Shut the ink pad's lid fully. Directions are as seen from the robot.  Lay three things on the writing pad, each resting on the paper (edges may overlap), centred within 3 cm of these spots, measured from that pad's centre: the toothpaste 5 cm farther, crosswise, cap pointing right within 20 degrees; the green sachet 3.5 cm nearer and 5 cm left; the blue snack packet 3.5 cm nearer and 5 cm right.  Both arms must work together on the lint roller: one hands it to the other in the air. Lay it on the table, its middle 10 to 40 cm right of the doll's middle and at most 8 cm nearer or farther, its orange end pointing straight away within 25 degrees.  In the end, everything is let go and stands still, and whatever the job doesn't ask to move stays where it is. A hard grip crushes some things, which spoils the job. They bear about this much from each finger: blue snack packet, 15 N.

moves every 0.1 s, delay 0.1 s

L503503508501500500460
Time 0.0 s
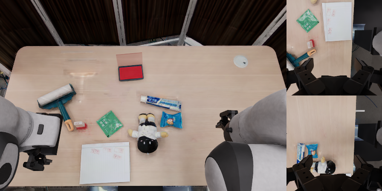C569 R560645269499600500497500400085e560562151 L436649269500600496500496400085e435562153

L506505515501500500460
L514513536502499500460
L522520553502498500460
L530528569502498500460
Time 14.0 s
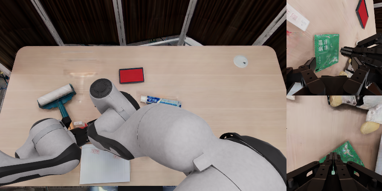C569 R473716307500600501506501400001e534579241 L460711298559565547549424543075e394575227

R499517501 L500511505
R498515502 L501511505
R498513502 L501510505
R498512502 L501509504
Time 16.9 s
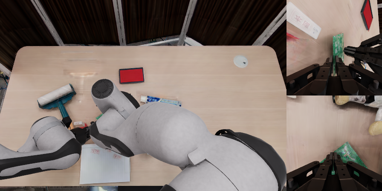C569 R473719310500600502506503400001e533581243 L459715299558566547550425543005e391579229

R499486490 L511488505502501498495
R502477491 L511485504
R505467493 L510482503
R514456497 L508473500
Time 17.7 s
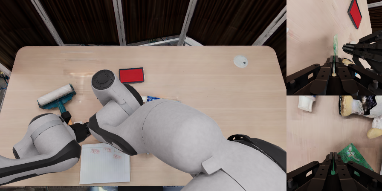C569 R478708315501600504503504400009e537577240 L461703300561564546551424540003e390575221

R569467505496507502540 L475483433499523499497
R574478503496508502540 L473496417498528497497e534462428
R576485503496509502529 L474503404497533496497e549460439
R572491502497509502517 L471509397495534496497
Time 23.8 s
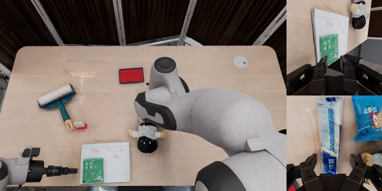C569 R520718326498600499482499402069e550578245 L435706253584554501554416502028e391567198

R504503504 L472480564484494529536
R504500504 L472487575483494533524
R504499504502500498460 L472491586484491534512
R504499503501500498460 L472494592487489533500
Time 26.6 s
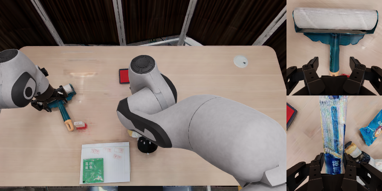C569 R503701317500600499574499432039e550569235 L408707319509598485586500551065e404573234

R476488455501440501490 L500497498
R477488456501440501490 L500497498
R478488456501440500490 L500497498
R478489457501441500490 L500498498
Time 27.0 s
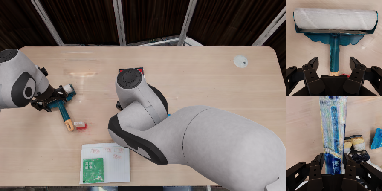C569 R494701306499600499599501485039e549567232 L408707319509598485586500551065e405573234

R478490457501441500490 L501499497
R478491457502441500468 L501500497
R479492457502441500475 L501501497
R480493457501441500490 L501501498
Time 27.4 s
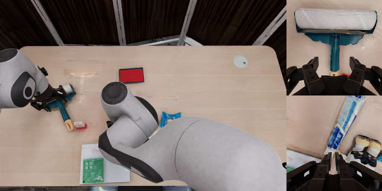C569 R484700295499600498591502542006e549565229 L408706319508599485586500551065e405573233

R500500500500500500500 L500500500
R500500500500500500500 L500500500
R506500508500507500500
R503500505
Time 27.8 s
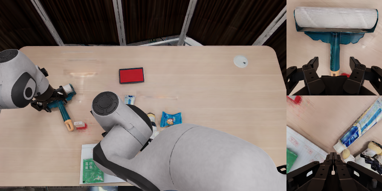C569 R480700290499600498578502562001e548565228 L408706318508598485586501551065e405573233

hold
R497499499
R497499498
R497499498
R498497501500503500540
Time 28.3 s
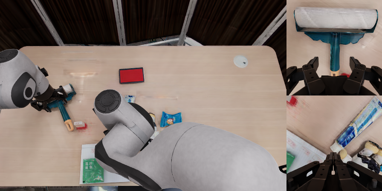C569 R481700292499600499579502561001e548565228 L408706319508599485586500551065e405573233

R499495504500507500540
R502497515500520500540
R505500524500530499540
R509505532499539499540
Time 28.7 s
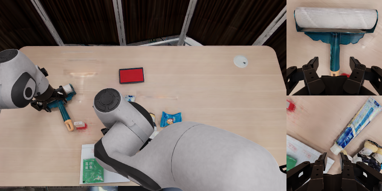C569 R481699294498600500586501551034e548565228 L408706319508599485586500551065e405573233

R510511537499543499529
R509518537498544499517
R507523536498544499500
R504523526498532499500
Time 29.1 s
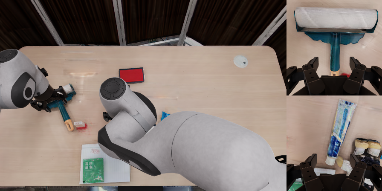C569 R484701304499600502599501510069e547568232 L408706318508599485586500551065e405573233

R502521518498520499500
R500514510499510499500
R500507506499505499500
R500501504
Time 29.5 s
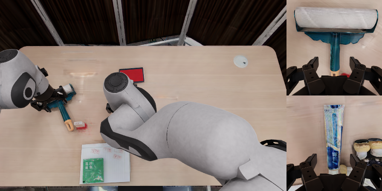C569 R485707308499600500599501488069e545572238 L408706318508599485586500551065e405573233

R500498503
R501498503
R501499502
R502499501
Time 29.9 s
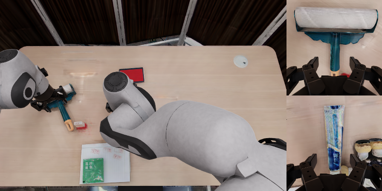C569 R485707309499600500599501486069e545573238 L408706318508599485586500551065e405573233

R502499500
hold
hold
hold
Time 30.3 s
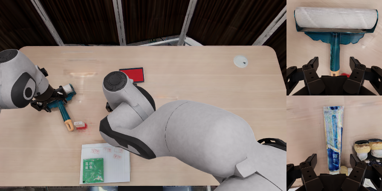C569 R485707309500600500599500486069e545573238 L408706318508599485586500551065e405573233

hold
R501504499500499500495
R501508499500499500495
R501520499500499500495
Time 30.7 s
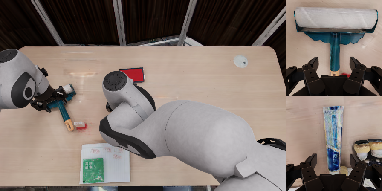C569 R485707309500600500599500486066e545573239 L408706318508599485586500551065e405573233

R501531498
R499536498
R497536499
R496527501
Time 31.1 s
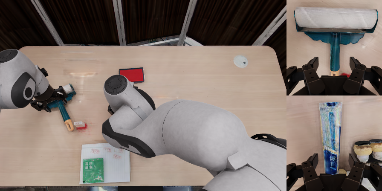C569 R486713308502600499599498487063e544575241 L408706318508599485586500551065e405573233

R496517503501499502500
R496508505502499502500
R496503505502499502500
R496501504502500502460
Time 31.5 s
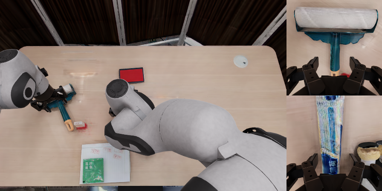C569 R486719308501600498599498487063e543578244 L408706318508599485586500551065e405573233

R496501503502500502460
R497501503502500502460
R497501502502500502460
R498502502501500502460
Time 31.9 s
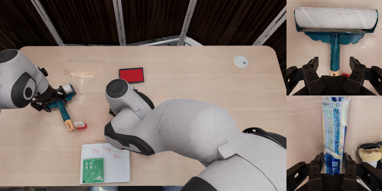C569 R486719308501600499599499487040e543578244 L408706318508599485586500551065e405573233

R499502500501500501460
R500502499500500501461
R500502499
R501502498
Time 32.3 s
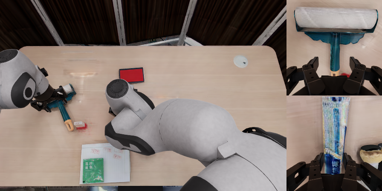C569 R485719309500600500599500487040e543579244 L408706318508599485586500551065e405573233

R501502498
R501502498
R497499500
R494496502
R488486505
R482475508
R482462508
R485451506499499500490
R488446492498487499490
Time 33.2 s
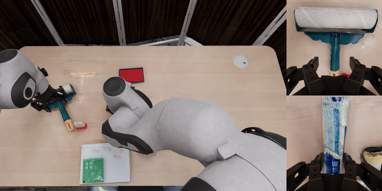C569 R482715311499600502599501488040e542578243 L408706318509599485586500551065e405573233

R491443478498474499490
R493450463497461499490
R495460454497453499490
R498471447497449499490
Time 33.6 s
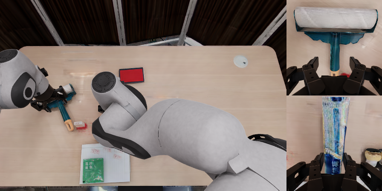C569 R476704309499600502599501514040e543574239 L408706318509599485586500551065e405573233

R499479445497447498490
R500484446498446498490
R500487448499445498490
R500491451500445499490
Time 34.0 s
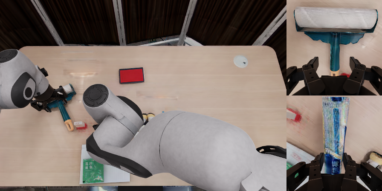C569 R472701295498600499578502562040e545570234 L408706318509599485586500551065e405573233

R500494453501445499490
R502503456502446499490
R502511459502448498490
R504519467502458498490
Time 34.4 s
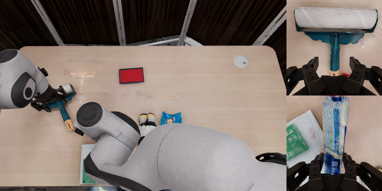C569 R468703282498600498535503594040e546568232 L408706318509599485586500551065e405573233

R504525475501468498490
R503527485500479499490
R501529492499486500490
R501524498499492500490
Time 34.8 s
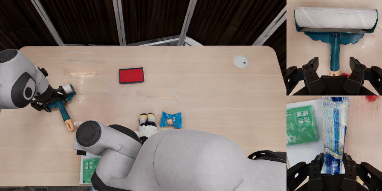C569 R469710274500600500506500600040e545569233 L408706318509599485586500551065e405573233

R501518501499494500490
R501509503500496499490
R499502505500497499490
R498497506
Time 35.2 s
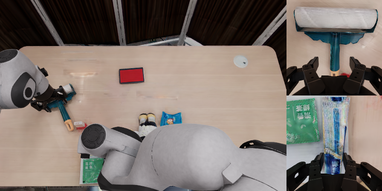C569 R469716272499600498502502600040e544572237 L408706318509599485586500551065e405573233

R498496506
R499496505
R499497505
R500497504
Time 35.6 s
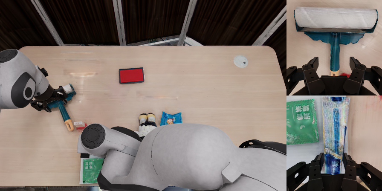C569 R469716273499600499502501600040e544572238 L408706318509599485586500551065e405573233

R501498503
R502499501
hold
hold
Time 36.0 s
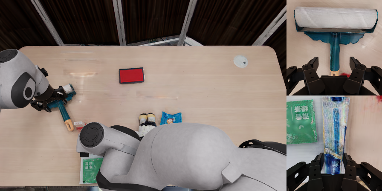C569 R469716274499600499500501600040e544572238 L408706318509599485586500551065e405573233

hold
hold
hold
R500499500500501500515
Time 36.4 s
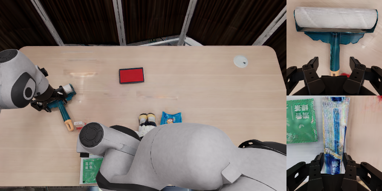C569 R469716274500600499499501600040e544572237 L408706318509599485586500551065e405573233

R500499500500501500515
R500499500500501500515
R500499500500501500509
R501493499
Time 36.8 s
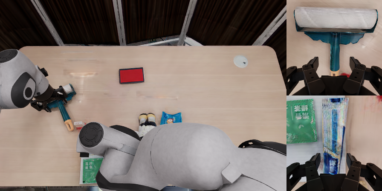C569 R469716274500600499499501600054e544572237 L408706318509599485586500551065e405573233

R501487499
R507469502500508500500
R514453505501516499500
R528447511502530499518
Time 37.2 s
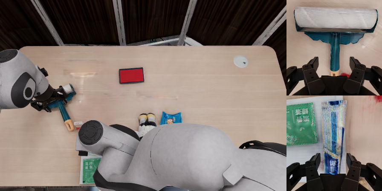C569 R468713274499600497505503600054e544571236 L408706318509599485586500551065e405573233

R541448515503541498518
R551460515503550497517
R555471513502554496500
R555481511502556496500
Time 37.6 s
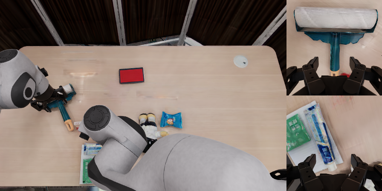C569 R475699280497600497543504590072e548563225 L408706318509599485586500551065e405573233

R553487511502557497500
R552492512502557497500
R552494513501558498500
R551495514501558498500
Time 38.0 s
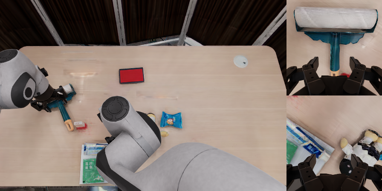C569 R488695285498600498584503554072e549560218 L408706318509599485586500551065e405573233

R551496514501558498500
R550497514502557498500
R549498513501557498500
R549499512501557498500
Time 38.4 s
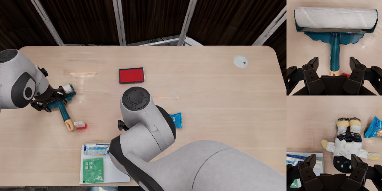C569 R500695291498600498600502499072e551559216 L408706318509599485586500551065e405573233

R548500512501558498500
R548501512501558498500
R547502512502558498500
R547504512502557499500
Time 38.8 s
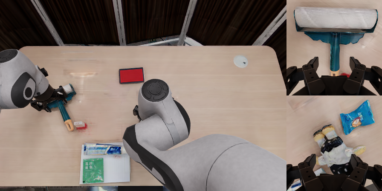C569 R513695297499600499583500445072e553559216 L408706318509599485586500551065e405573233

R546506513502557499500
R545510514502557499500
R544515514501557499500
R539527513501552500500
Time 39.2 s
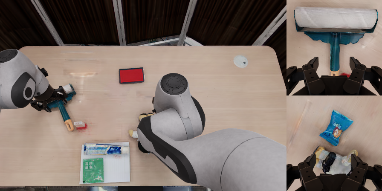C569 R526696301500600499540499408072e555559217 L408706318509599485586500551065e405573233

R534538513501546500500
R522540509501531500500
R512538505501518499500
R503527503501508499500
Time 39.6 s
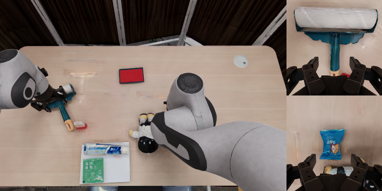C569 R535703304499600500498500400072e558561222 L408706318509599485586500551065e405573233

R499516503501504499500
R499508504
R501504505
R502504504
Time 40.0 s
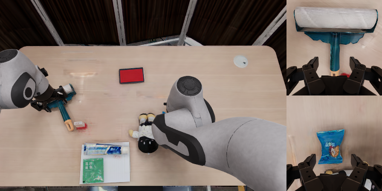C569 R535707304499600499494499400072e558563226 L408706318509599485586500551065e405573233

R502505503
R502505502
R501505501
R501504501
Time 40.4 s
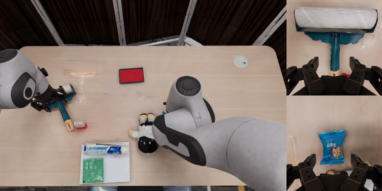C569 R535707305500600500493500400072e558563226 L408706318509599485586500551065e405573233

R501503500
R500501500
R500499501
hold
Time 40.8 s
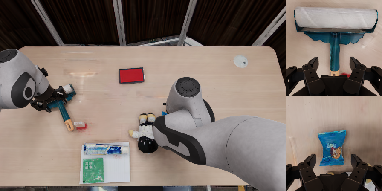C569 R535708305500600500493500400072e558564227 L408706318509599485586500551065e405573233

hold
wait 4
R501503499
R501506499
R501516499
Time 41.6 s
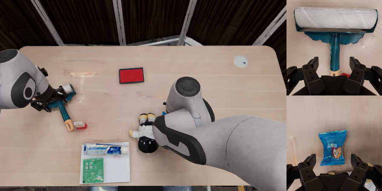C569 R535708305500600501493501400072e558564228 L408706318509599485586500551065e405573233

R501526499
R501533500
R500536500
R498530501
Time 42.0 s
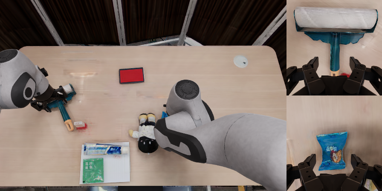C569 R536714305501600501493501400072e559566231 L408706318509599485586500551065e405573233

R497522502
R497512503
R498505504
R499501503
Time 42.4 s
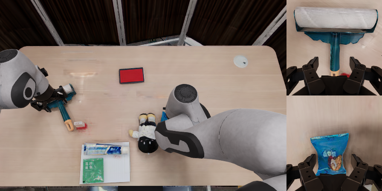C569 R536720304500600500493500400072e559569236 L408706318509599485586500551065e405573233

R499500503
R499501502
R499501502
hold
